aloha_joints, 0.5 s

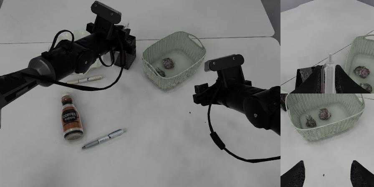R joints 18 81 -44 -3 15 3, 352 -194 178, 66 20 -73, 29 -96 0, 53. L joints -29 111 -81 3 -2 3, 509 38 224, 79 -43 -43, -51 -85 -8, 15. Camera 22 -14 695, 51 0 -86, 1 -100 0
[-0.504, 1.943, -1.418, 0.057, -0.034, 0.060, 0.15, 0.313, 1.417, -0.775, -0.050, 0.259, 0.053, 0.54]

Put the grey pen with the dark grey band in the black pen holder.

[-0.422, 2.048, -1.503, 0.089, -0.346, -0.038, 0.00, 0.313, 1.417, -0.775, -0.050, 0.259, 0.053, 0.55]
